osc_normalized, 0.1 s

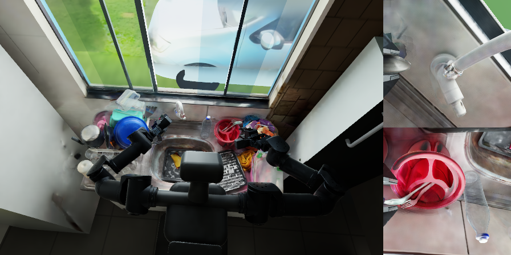R 468 -251 321, 66 35 -66, 64 20 74, 29. L 560 226 249, 84 -26 -48, -50 -71 -49, 27. Camera -182 21 1385, 53 2 -85, 7 -100 1

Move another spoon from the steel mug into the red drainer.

[-0.067, -0.037, -0.006, -0.028, -0.041, 0.023, 0.44, 0.000, 0.000, 0.000, 0.000, 0.002, -0.006, 0.82]
